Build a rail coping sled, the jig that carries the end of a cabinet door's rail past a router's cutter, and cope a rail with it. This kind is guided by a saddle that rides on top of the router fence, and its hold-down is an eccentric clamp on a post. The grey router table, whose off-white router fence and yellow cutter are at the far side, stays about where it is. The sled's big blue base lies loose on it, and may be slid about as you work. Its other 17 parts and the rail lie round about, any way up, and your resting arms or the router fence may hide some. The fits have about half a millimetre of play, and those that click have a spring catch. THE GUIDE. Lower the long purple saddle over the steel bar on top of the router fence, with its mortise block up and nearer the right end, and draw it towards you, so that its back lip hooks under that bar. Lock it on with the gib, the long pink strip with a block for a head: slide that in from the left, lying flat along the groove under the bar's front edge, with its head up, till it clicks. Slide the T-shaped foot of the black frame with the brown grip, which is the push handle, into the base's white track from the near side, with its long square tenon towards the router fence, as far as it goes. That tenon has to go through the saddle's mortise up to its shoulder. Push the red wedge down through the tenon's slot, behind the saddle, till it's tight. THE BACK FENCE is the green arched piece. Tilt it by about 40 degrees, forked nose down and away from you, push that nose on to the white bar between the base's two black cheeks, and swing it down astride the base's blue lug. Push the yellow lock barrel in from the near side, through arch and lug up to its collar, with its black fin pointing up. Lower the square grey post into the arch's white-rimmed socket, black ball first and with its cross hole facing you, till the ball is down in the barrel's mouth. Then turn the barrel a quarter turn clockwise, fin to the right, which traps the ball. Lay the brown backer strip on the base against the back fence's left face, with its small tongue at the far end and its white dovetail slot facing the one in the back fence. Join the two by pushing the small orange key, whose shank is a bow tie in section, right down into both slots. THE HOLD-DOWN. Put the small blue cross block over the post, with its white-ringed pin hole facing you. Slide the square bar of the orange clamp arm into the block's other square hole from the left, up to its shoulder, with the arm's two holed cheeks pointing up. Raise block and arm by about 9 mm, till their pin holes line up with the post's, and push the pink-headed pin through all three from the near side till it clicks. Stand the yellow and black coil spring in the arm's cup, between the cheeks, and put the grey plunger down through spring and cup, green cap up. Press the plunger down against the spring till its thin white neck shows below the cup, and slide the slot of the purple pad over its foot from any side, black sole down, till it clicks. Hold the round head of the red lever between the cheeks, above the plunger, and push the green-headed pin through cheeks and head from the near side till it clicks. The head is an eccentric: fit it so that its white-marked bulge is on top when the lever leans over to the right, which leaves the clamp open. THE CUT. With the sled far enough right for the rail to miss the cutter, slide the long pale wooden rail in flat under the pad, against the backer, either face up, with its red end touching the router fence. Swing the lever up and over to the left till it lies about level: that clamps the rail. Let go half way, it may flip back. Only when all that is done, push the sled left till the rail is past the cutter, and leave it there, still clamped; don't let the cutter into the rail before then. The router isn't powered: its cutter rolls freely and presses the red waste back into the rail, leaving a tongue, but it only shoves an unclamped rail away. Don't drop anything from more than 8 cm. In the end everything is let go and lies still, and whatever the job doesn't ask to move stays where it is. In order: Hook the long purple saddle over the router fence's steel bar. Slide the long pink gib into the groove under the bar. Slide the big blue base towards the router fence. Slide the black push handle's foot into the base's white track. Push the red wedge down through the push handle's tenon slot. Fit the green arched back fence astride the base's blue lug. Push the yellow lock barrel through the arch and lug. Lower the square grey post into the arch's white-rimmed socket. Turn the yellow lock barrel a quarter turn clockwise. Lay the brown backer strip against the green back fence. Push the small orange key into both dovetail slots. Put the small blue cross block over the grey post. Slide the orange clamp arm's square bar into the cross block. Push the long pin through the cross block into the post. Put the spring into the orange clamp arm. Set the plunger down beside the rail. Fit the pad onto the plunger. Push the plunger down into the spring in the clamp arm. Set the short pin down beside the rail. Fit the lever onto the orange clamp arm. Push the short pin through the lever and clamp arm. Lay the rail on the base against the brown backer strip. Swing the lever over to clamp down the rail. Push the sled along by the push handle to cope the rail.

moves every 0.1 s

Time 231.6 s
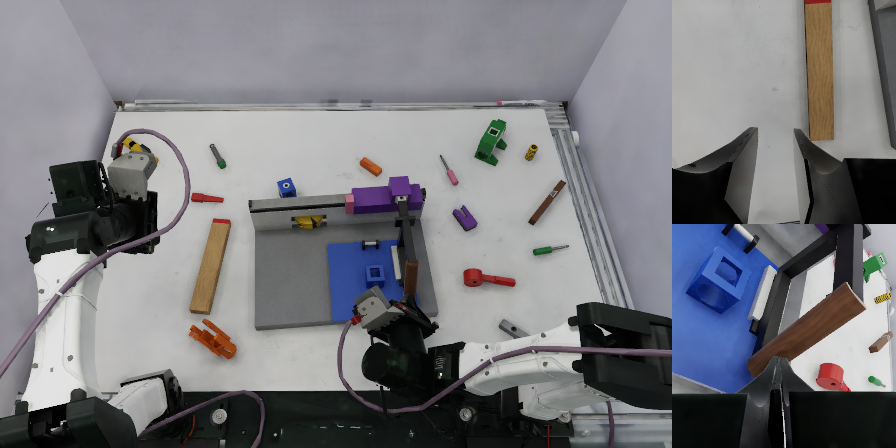C558 R532717342491525596570433524000 L418692361509576564599502483028

R505504500
R505503500
R505503500
R505503500
R505503500
R505503500
R505503500
R505503500
R504502500
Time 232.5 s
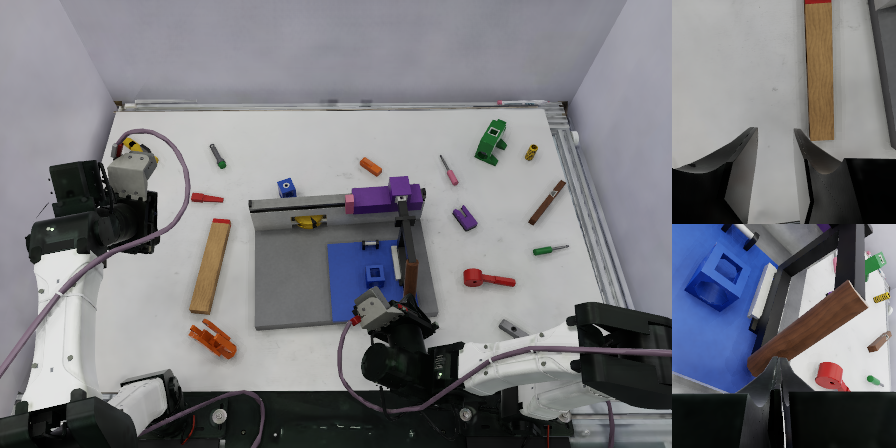C558 R533718342491526596569432524000 L418692361509576564599502483028

R504502500
R504502500
R503502500
R503502500
R503501500
R503501500
R503501500
R503501500
R503501500
R503501500
R503501500
R503501500
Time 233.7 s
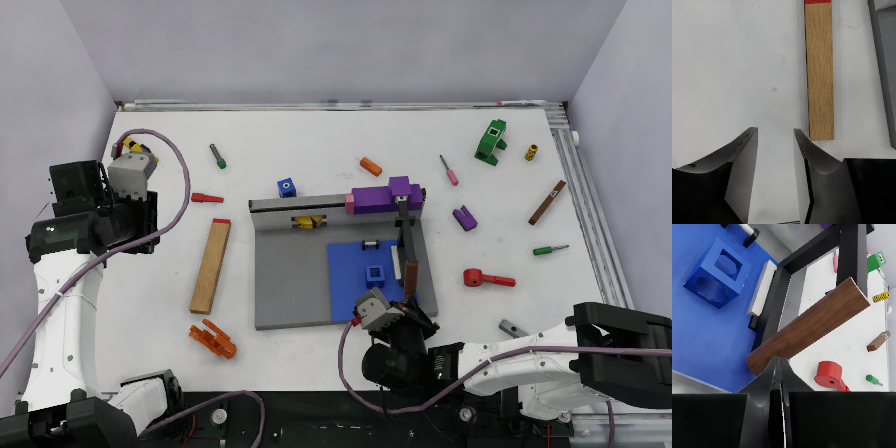C558 R533718342492526596568431524000 L418692361509576564599502483028

hold
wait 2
R500499503
R500500507
R499500510
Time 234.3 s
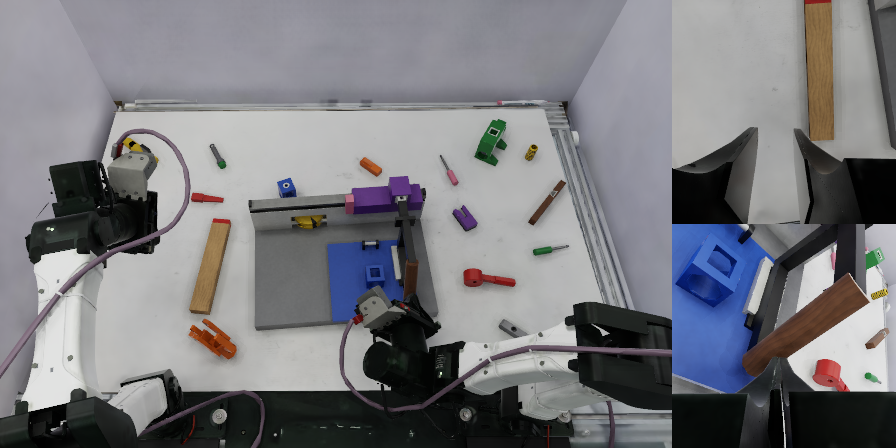C558 R535719343494526596569431523000 L418692361509576564599502483028

R496499511
R493499511500497501500
R491499511499496501500
R490499511499495501500
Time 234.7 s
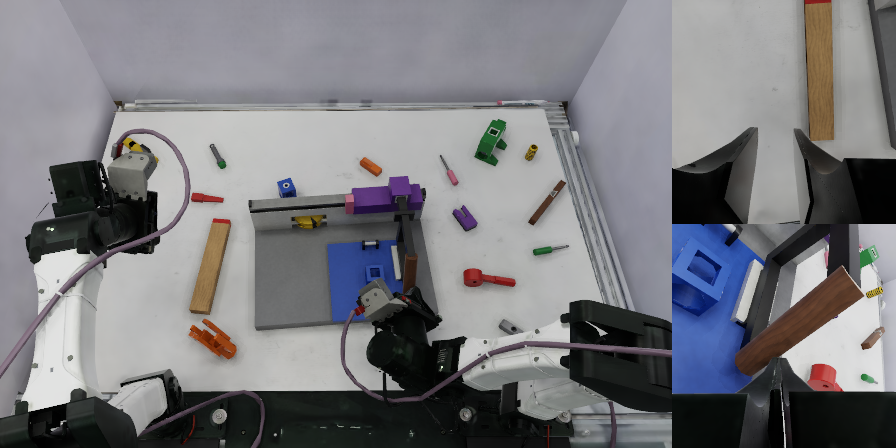C558 R536719347496525597569430521000 L418692361509576564599502483028

R489499511499495501500
R489499511499495501500
R488499511499495502500
R488499511499495502500
